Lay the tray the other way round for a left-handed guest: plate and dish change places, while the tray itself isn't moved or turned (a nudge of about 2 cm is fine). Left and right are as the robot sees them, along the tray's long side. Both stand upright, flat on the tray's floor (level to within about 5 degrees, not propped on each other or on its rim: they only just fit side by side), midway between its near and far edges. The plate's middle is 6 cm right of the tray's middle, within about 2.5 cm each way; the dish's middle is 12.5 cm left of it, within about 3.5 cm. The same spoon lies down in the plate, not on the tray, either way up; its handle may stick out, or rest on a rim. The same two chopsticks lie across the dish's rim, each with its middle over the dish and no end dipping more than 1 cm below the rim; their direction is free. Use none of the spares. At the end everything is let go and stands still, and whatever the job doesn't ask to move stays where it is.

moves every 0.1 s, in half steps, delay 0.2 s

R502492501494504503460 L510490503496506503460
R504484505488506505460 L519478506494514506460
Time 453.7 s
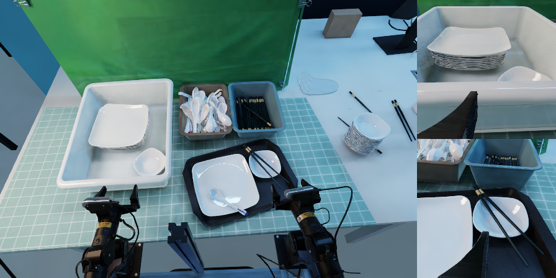C556 R561693335485537592598496518100 L419689331498525597600500502100

R506468515473514513460 L547452514487530511460
R508452527462520520460 L570430522482544517460
R507452542453524529461 L588418532477554526462
R506458556450526534478 L595418538475556530478
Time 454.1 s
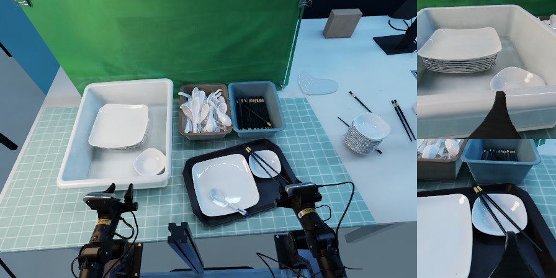C556 R562690337488548587599502512037 L425683332510530595599505489037

R508474568450524539493 L607428546477556533493
R508486577450520541500 L613436552478556536500
R512500584454516543500 L624448556479554539500
R518510589455516546500 L632456558481552540500
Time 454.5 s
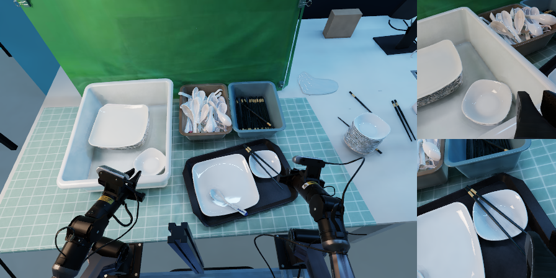C556 R564684347489569571597524492016 L442670339533546583587519455015

R527524592458518548500 L640476556483548541500
R532536592461518552500 L645488551487546541500
R540550590466518554500 L649506544492542544500
R545558588468520555500 L652518539495540543500
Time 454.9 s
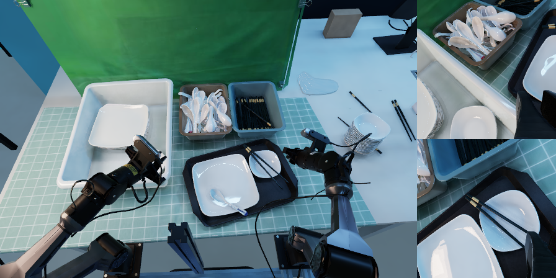C556 R568689362475581552586544473016 L465664348542562566565530430015

R547560578474518552500 L651534532495536543500
R546558566481516549500 L649540524499534540500
R533544543487512536500 L646554516500532541500
R522530530492508527500 L644564507503530540500
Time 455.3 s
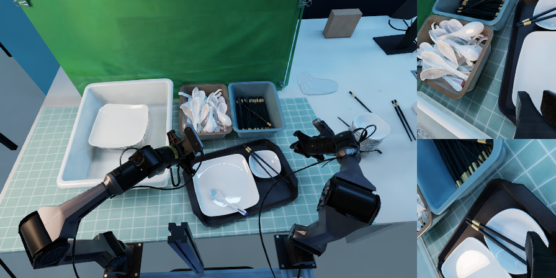C556 R577700376458580543565560453016 L490669354539574554540540417015

R509512516497502514500 L639574500504528539500
R502502508500500509500 L634580493507526538500
R498496504 L626590486509524539500
R499496502 L620598481509524539500
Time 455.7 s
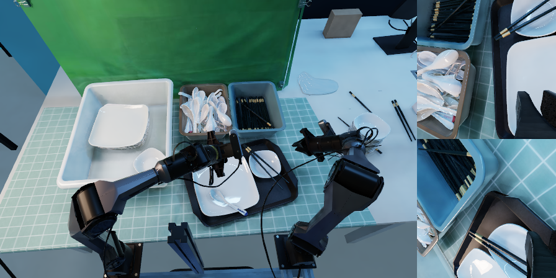C556 R580704379452577542557564448016 L514681355531581550515547413015

L612608474511522538500
L603614469512520536500
L585610469513518534500
L571602470513514530500
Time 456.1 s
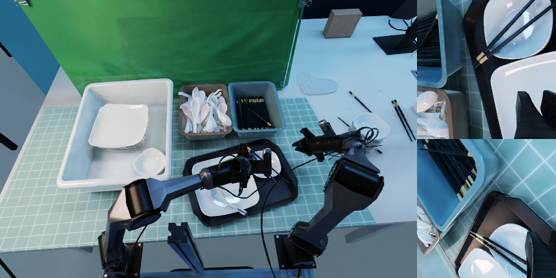C556 R580704379451576542556565448016 L533699352520584550493552415015

L546574477511510522500
L530550482508506515500
L516522491505504507500
L507506495
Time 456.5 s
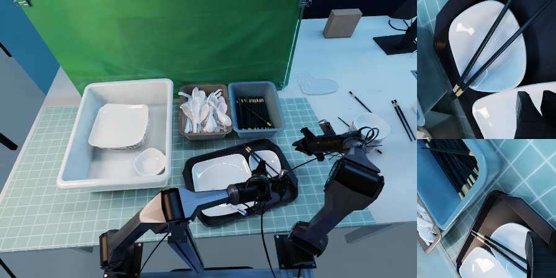C556 R580704379450576542556565449016 L542714348512584553479555419015

L504500497
hold
hold
hold
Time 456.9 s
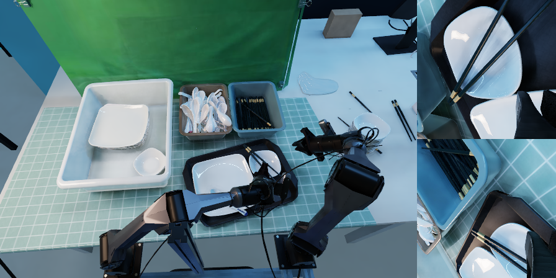C556 R580704379450576542556565449016 L543715348512583554478556420015

hold
hold
hold
hold
hold
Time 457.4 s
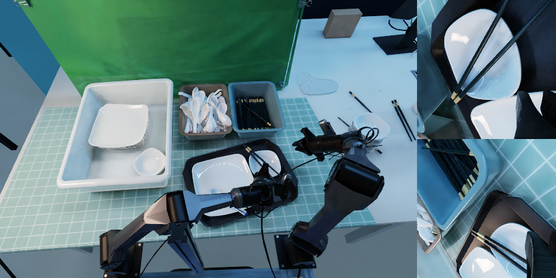C556 R580704379450576542556565449016 L543715347512583555478556420015

hold
L504516514501498498500
L508530523
L507532524
L507530529501496498500
L506524531
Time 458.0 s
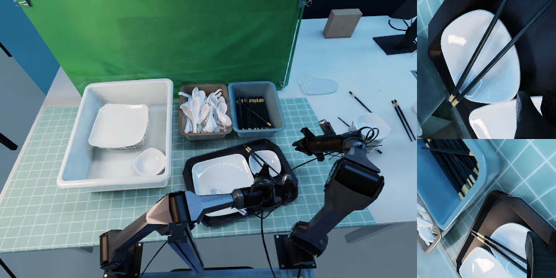C556 R580704379450576542556565449016 L544719348511583555477556420015

L506520531
L505518525
L505512521
L504510518
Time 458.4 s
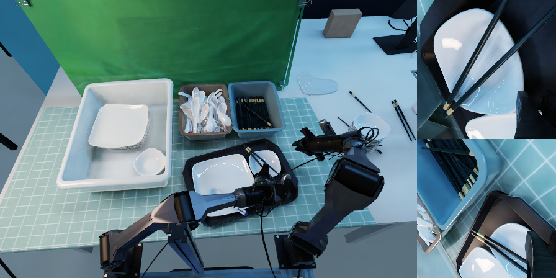C556 R580704379450576542556565449016 L545723351510583555478556420015

L504510518
L506510519
L505512521
L504510518
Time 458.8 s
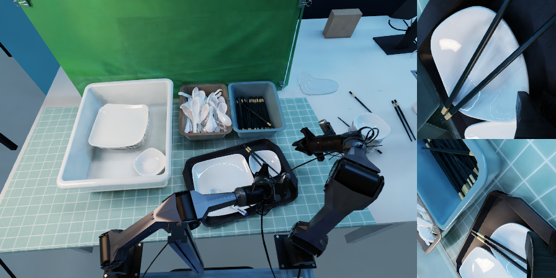C556 R580704379450576542556565449016 L545725353510583555478556420015

L501506514
L501504512
L499502511
L499502511
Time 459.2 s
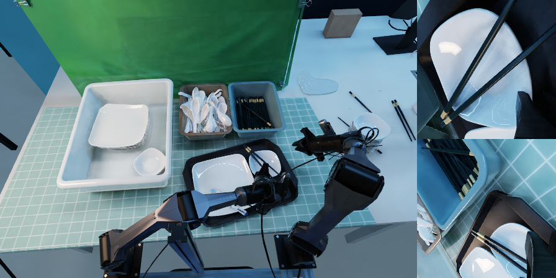C556 R580704379450576542556565449016 L546726354510583556479556420015

L499504511
L500504509
L497504505
hold
hold
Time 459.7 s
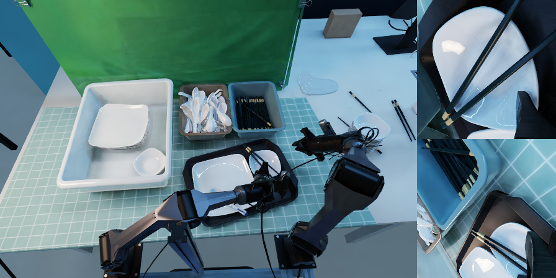C556 R580704379450576542556565449016 L545726356511582556480557420015

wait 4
L501498498
L502498496
L501498498
L501496498
L503496499
L503496499
L503496499
hold
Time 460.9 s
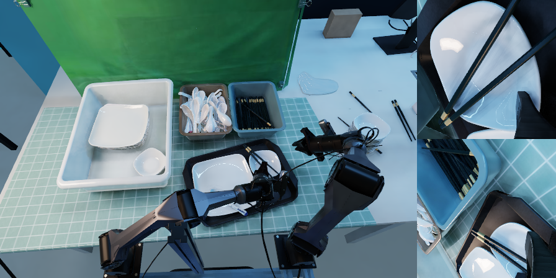C556 R580704379450576542556565449016 L545727356510583556479556420015

hold
hold
hold
hold
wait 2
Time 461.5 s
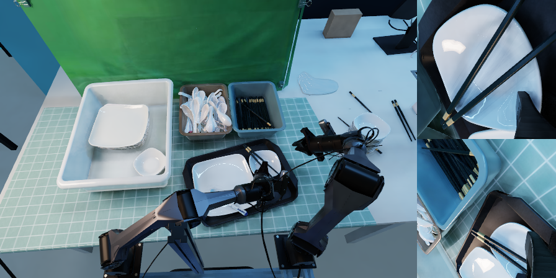C556 R580704379450576542556565449016 L546726356511582556479557420015

hold
L498502499500500500495
L498502499500500500495
L498502499500500500493
L498502499500500500494
L498502499500500500495
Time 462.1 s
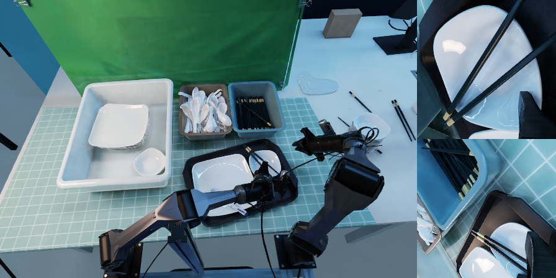C556 R580704379450576542556565449016 L546726356511582556479557420007

L498504499
L498504499
L496506498
L498486495505498498505
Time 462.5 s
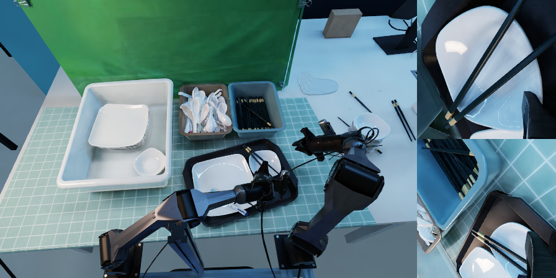C556 R580704379450576542556565449016 L546725356512582556479557421004

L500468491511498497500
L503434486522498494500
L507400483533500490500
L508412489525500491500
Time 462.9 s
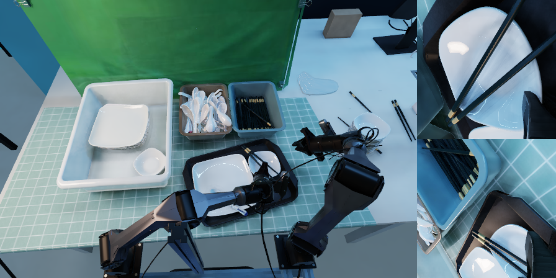C556 R580704379450576542556565449016 L545723354512580559480560423003

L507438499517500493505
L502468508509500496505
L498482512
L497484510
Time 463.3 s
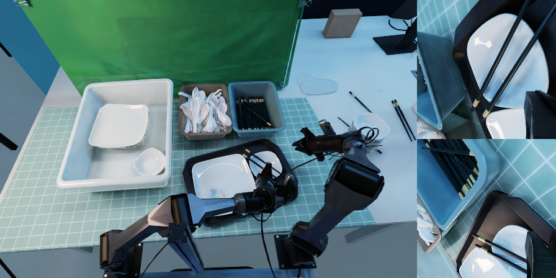C556 R580704379450576542556565449016 L547714352515573567481569430000

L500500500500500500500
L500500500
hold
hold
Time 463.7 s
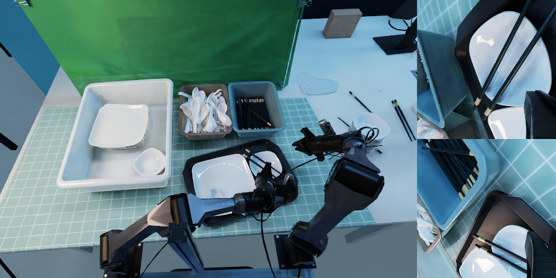C556 R580704379450576542556565449016 L547714352515572567481569430000

L498514495492500502515
L497526489482500504515
L496540491477502505509
L496546498476502507500
L496542503483500507500
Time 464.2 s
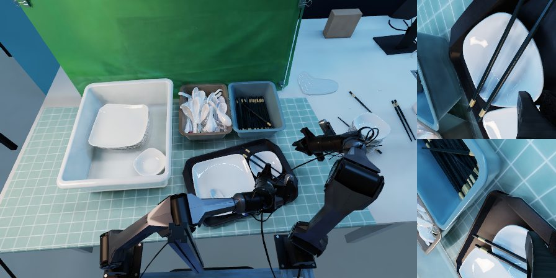C556 R580704379450576542556565449016 L547716349515577562480564426014

L499536511489500503500
L501528514
L503524515
L504520514
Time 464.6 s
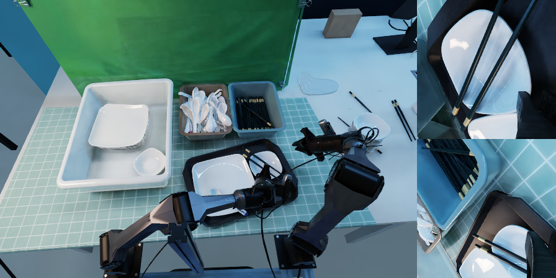C556 R580704379450576542556565449016 L546721350512582556479558421014

L506520515
L508520515
L508520515
L508518514
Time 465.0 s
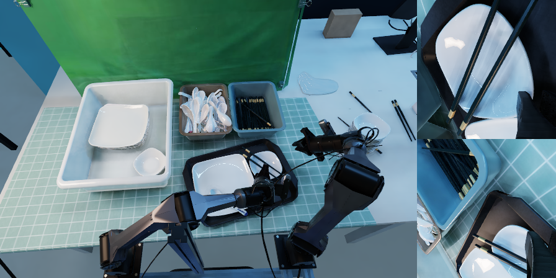C556 R580704379450576542556565449016 L545724352511582556479557421014

L508512511
L507508508
L506506506
L506506506
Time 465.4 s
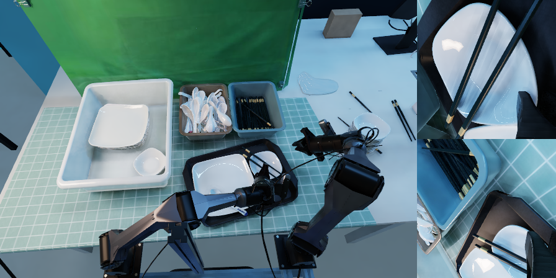C556 R580704379450576542556565449016 L546725353511582556479557421014

L506506506
L504504505
L503504504
L502502501
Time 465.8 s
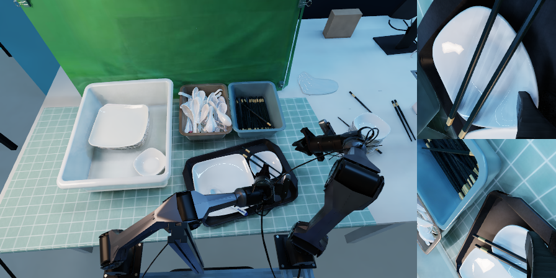C556 R580704379450576542556565449016 L546726353512582556479557421014

hold
hold
hold
hold
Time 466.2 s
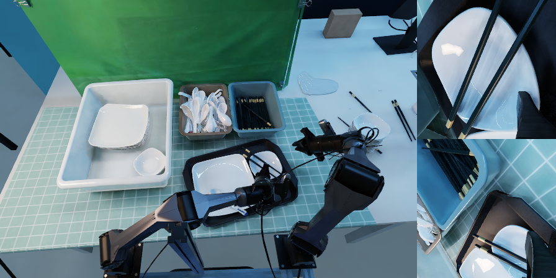C556 R580704379450576542556565449015 L546726353512582556479557421014

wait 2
L500500500499500502495
L500500500499500502495
L498500499499500502494
L494502499501498503495
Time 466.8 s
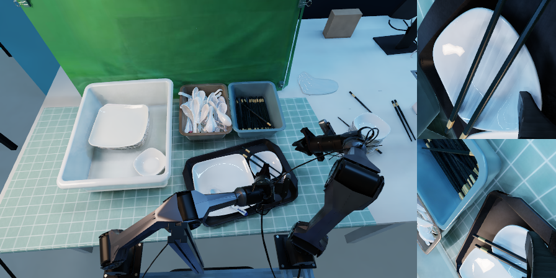C556 R580704379450576542556565449015 L547726353513582556479557421009

L494502499501498503495
L494502499
L496502498
L496504498
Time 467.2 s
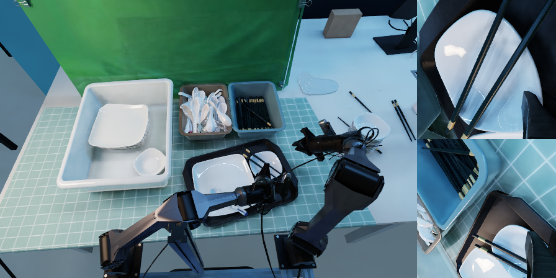C556 R580704379450576542556565449015 L547726354513582556479557421004

L497484496505500498505
L498466492513500498500
L500432487522500494500
L507402483531500489500
L509416487524500490500
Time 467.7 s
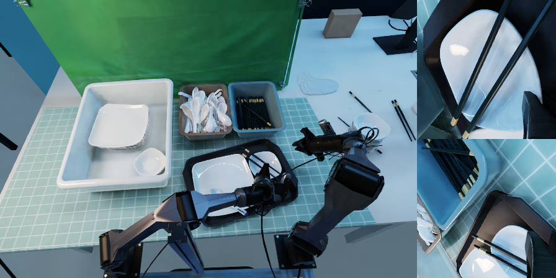C556 R580704379450576542556565449015 L546723353512579560479561424003

L511440492515500492505
L509462500508502493500
L505472503506502494500
L508472502504502493500
